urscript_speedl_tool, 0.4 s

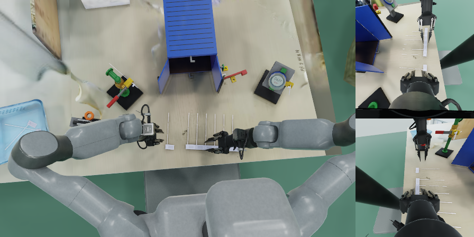R 116 1448 179, -65 75 -6, -2 6 100, 33. L -69 1424 216, 40 92 5, 5 4 -100, 30. Camera 1492, 0 98 20, 100 0 0

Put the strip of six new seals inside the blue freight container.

speedl(in_tool([-0.101, -0.010, -0.087, -0.03, 0.08, 0.04]), a=5) # right
rq_move(159) # right
speedl(in_tool([-0.005, -0.126, -0.051, 0.40, 0.13, 0.01]), a=5) # left
rq_move(207) # left
